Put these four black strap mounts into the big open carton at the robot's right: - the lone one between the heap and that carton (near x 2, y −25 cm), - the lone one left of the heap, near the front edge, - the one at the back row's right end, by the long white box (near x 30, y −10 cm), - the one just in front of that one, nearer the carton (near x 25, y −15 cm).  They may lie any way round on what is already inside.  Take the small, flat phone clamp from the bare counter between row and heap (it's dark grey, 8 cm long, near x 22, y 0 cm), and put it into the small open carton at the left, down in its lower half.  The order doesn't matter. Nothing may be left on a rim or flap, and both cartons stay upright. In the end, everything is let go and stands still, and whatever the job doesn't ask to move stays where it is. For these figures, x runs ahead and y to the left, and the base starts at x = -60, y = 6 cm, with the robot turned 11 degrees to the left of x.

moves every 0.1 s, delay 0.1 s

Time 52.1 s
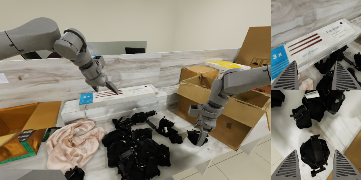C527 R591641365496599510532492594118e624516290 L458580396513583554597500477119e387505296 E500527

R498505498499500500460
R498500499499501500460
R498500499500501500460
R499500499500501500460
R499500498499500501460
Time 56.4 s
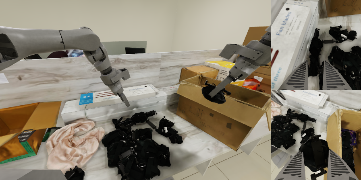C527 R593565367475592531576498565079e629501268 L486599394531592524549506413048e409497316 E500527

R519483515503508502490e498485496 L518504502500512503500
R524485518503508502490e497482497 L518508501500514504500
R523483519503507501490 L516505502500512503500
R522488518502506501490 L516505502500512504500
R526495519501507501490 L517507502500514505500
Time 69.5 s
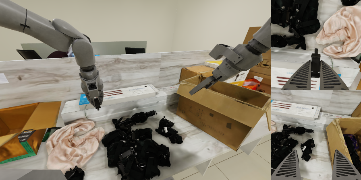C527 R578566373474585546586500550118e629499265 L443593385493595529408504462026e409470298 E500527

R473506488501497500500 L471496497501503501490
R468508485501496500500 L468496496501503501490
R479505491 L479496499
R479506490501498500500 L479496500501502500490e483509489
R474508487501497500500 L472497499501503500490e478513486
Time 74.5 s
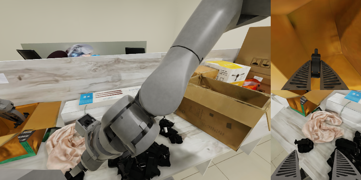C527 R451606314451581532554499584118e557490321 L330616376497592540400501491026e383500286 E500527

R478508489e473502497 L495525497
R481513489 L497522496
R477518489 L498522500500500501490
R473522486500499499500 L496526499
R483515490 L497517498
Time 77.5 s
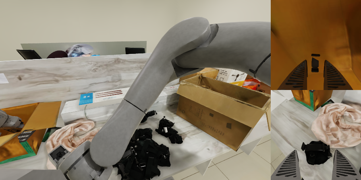C527 R430631308451582530551500586118e535517323 L328640376497592540400500491055e387515298 E500527

hold
hold
hold
R501509501
R502517502
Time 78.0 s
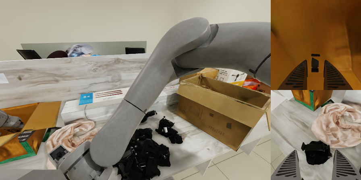C527 R430631308451582530551499586118e535518323 L328640376497592540400500491055e387515298 E500527

R497522501
R492523500e500529500
R491521500e502532500
R496521499
R498512499499501500460
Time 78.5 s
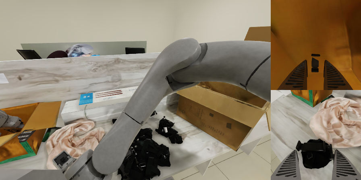C527 R429641310451582530551499586118e534527322 L328640376497592540400501491055e387515298 E500527

R498504497499500500460
R499501498499500500460
R499500499500500500460
R500500498500500500460
R500500498499500500460
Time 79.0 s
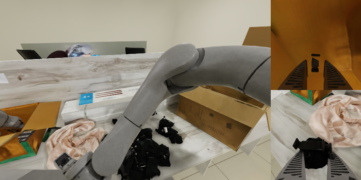C527 R428643310451582530552499586076e534529322 L328640376497592540400501491055e387515298 E500527

R500500498499500500460
hold
R503492496
R505483495
R508469495e513488506
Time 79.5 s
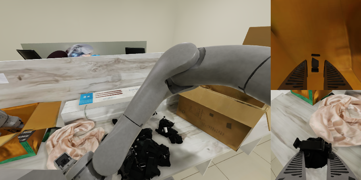C527 R429643310451582530552500586074e535529322 L328640376497592540400501491055e387515298 E500527

R510460496e515482507
R512455496
R513453496
R512457497
R510463498e506460498
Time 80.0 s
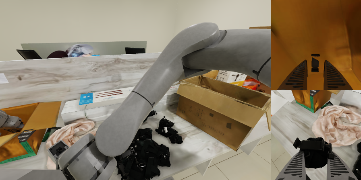C527 R434622306451582529552501586074e541518325 L328640376497592540400501491055e387515298 E500527

R506478500e501470497
R500488501
R499496499
R498497498
R498497499
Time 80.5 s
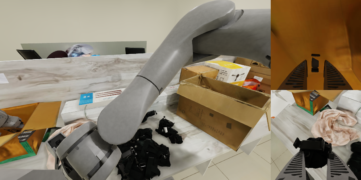C527 R436615306452582530552499586074e543510325 L328640376497592540400501491055e387515298 E500527

R498497499
R498498499
hold
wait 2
R511495506500501500490 L500493500500500500460
R523491512500503500490 L500485500500500500460
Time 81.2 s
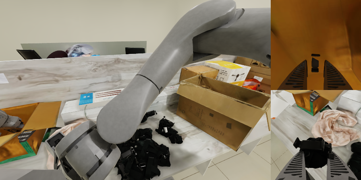C527 R436615306451582530552500586074e543509324 L328640376497592540400501491055e387515298 E500527

R531488517500504500490e524470499 L498480499499500500463
R534488519501505499490e524464496 L498478499499500500489
R533486522502504499490 L498478498
R522492515 L500484499
R524493515500503499490e518474492 L500483499
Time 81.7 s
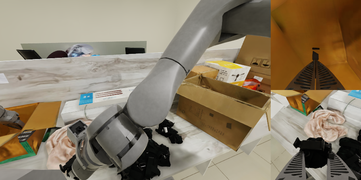C527 R450608312453582532557500582074e555497323 L328631376497592540400501491000e386509296 E500527

R530491515500504499490e523469489 L498480496
R533486521501505500490 L499475497
R523491515501503500490 L499482499
R524491514500503500490 L500482499
R529490515500503499490e528479487 L498480495e496491488
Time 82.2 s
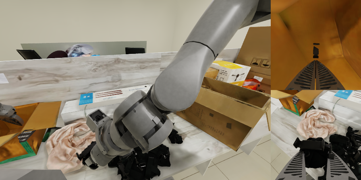C527 R462604318455582535561500579074e566487320 L328622376497592540400501492000e385503292 E500527

R533487519501504499490e533477483 L499475497500501500500
R523491514501503499490 L500483497
R524492513500503499490 L499483497
R530491515500503499490 L499480496
R534488518500504500490 L499475497499500500500
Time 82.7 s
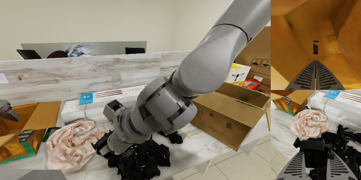C527 R475599324458583537565500576074e579480313 L328612375498592540400501493000e384499288 E500527

R522490513 L499482498
R522490513501503500490 L497482498
R529489515501503499490 L496479495499501500500
R533487517501504499490 L496474496
R522490513 L496482497e499496495
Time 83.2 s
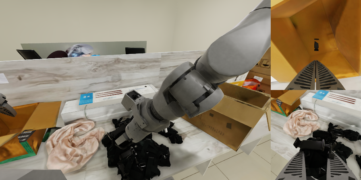C527 R487595329460583539569500572074e594478305 L328603375499592539400502494000e385495287 E500527

R522490513500502500490e528505481 L497484497e499497495
R528490514500503500490 L499486495
R533487518500504500490 L498481495
R522489513 L497485497
R522489515501503500490 L497489497499500501500
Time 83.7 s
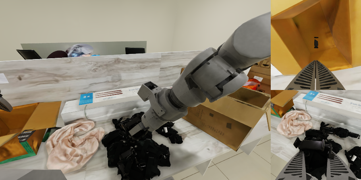C527 R501589336462583540573500568073e609479292 L328593374499592539400502494000e385492285 E500527

R528489516501503499490 L497490496
R533487518501504499490 L497489497
R523490514e519515482 L497492497
R522490514501502500490e518518483 L496497497
R529490516500503500490 L497500496
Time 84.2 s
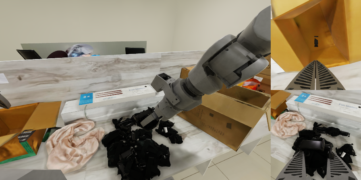C527 R513584342465583543577499564073e618484281 L328589374499592539400501495000e386490285 E500527

R534488518500504500490 L497501497
R523490514 L497501497
R523490514501503500490 L497501497
R529491515500503499490 L499501498
R533488518500504499490
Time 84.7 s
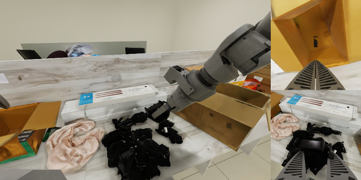C527 R526580348467583544580500560073e625491273 L327589373499592539400501494000e386489285 E500527

R524492513e508515490
R524492513501502500490e507517490
R530491515500503500490
R534489517500504500490
R524492512500503499490
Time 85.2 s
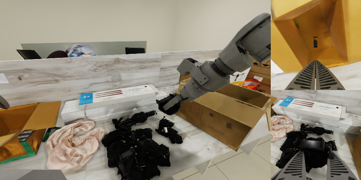C527 R539575355469584546583500556073e628497267 L327589373498592538400501494000e386490285 E500527

R524493511500503499490
R530492514500503499490
R535490517500504499490
R525494511
R525495511499503500490
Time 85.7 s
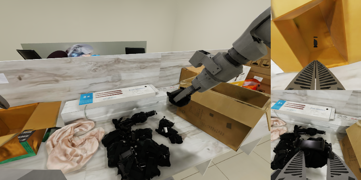C527 R552569361472583547585499552073e630501264 L327589373498592538400501494000e386490285 E500527

R531494513499503500490
R536492516500504499490
R525495511
R525495512500503499490
R530494514499503499490e499493498
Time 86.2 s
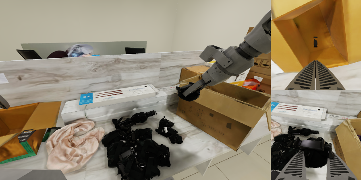C527 R565566367474584548588500548073e630502264 L327589373498592538400501494000e386490285 E500527

R536494516499503499490e499490498
R527497510
R527497511499503499490
R532498513499503499490
R537498516499504499490
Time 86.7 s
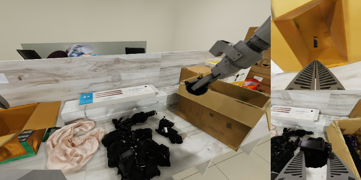C527 R578562373476584549590500544073e629499264 L327589373498592538400501494000e386490285 E500527

R525501510498503499490e498491501
R526502510498503499490e497489502
R533502514499503498490
R538501517499503498490
R526503510
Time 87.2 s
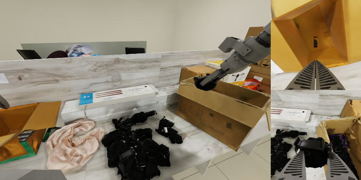C527 R592560380479584549591500540073e628496265 L327589373498592538400501494000e386490285 E500527

R526503511499502499490
R531502514499503499490
R537501517498503499490
R526502512
R526505512499502499490
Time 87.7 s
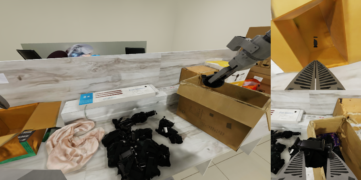C527 R605559386480585548593500537073e627494269 L327589373498592538400501494000e386490285 E500527

R531506514
R537507516499502499490
R527508509498502498490e498506513
R526516508e499511513
R529523508498500500490
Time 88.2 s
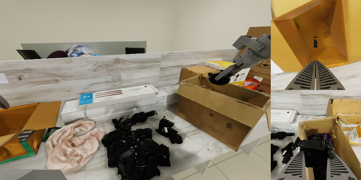C527 R618559393482585549593499536073e626493274 L327589373498592538400501494000e386490285 E500527

R535527510
R524519506
R517527501499498499490
R515536500499495500490
R516544499499495501490
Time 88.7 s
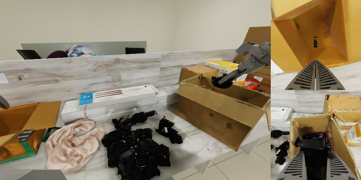C527 R627568397480585549592500539073e626498278 L327589373498592538400501494000e386490285 E500527

R513533498e504520502
R511534495499496499490e504521500
R509538495500494499490
R510542495499494499490
R508528496499497500490
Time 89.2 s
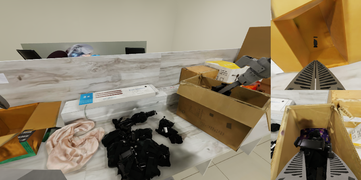C527 R632583397475584548588500547073e627507278 L327589373498592538400501494000e386490285 E500527

R507526495
R504525497499499499490
R504525497
R504520498
R503516498
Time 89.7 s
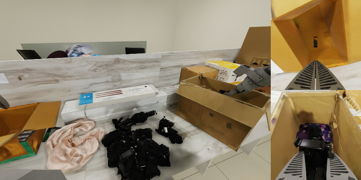C527 R633593396474585546587500550073e628511279 L327589373498592538400501494000e386490285 E500527

R502514499
R502512499
R501511499
R502510499
R502510499
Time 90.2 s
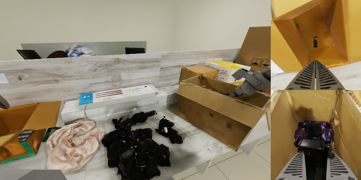C527 R633598396474585546587500550072e628513279 L327589373498592538400501494000e386490285 E500527

R502510499
R502507499
R502505499
R502503499
R502503499
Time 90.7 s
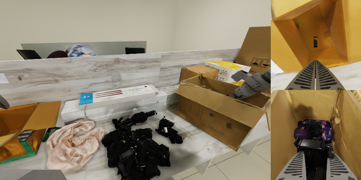C527 R633600396474585546587500549072e628514279 L327589373498592538400501494000e386490285 E500527

R501503499
R501503499
R501502499
R501502499
hold
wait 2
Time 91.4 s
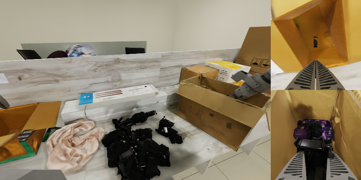C527 R633601396474585546587500549072e628514279 L327589373498592538400501494000e386490285 E500527

hold
R501503500
R500506500
R500505501
R499504501
R499505501
R499504501
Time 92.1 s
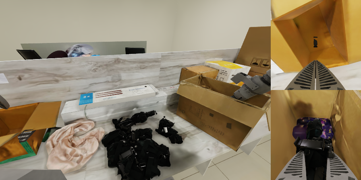C527 R634603396474585546587500549072e628515279 L327589373498592538400501494000e386490285 E500527

R499505501
R499505501
R500505501
R500504501
R500505502
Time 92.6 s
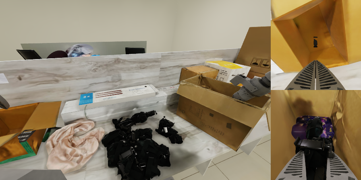C527 R634606395474585546587500549072e628516279 L327589373498592538400501494000e386490285 E500527

R499504502
R499505501
R499505501
R499504501
R499504501
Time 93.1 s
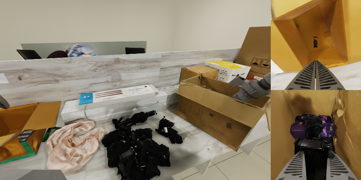C527 R634609396474585546587500549072e628517280 L327589373498592538400501494000e386490285 E500527

R499505501
R500505501
R500500500
R500500500
hold
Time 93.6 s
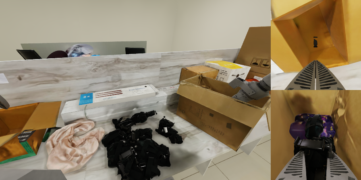C527 R634610396474585546587500549072e628518280 L327589373498592538400501494000e386490285 E500527

hold
R500500500500500500537
R500500500500500500537
R500500500500500500533
R500500500500500500508
hold
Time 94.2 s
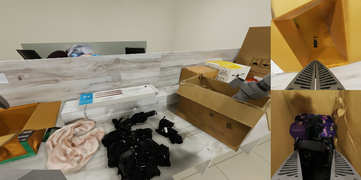C527 R634610396474585546587500549106e628517280 L327589373498592538400501494000e386490285 E500527

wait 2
R500486500
R500473500
R501454499
R502445497
R503438498
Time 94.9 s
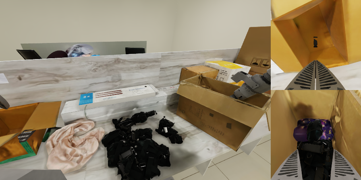C527 R633599396474585546587500549107e628513279 L327589373498592538400501494000e386490285 E500527

R504438497
R505438496
R505438496
R505445496
R506452496
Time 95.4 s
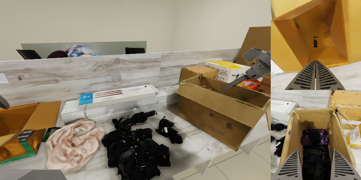C527 R634570394473585546587501549107e627503278 L327589373498592538400501494000e386490285 E500527

R505473497
R504490498
R503500498
R502501498
R502501498
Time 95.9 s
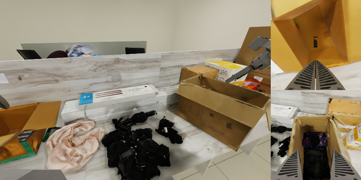C527 R635560393474584547587500549107e625499279 L327589373498592538400501494000e386490285 E500527

R502501498
R502500498
hold
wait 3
L500500500500500500540
L500500500500500500540
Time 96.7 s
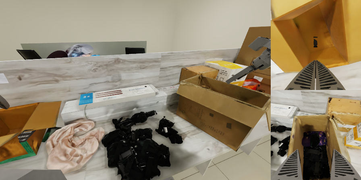C527 R635560393474585546587500549107e625499279 L327589373498592538400501494005e386490285 E500527

L500500500500500500540
L500500500500500500523
L500500500500500500513
L500500500500500500505
hold
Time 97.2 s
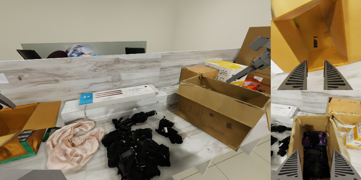C527 R635560393474585546587500549107e625499279 L327589373498592538400501494055e386490285 E500527

hold
hold
hold
hold
hold
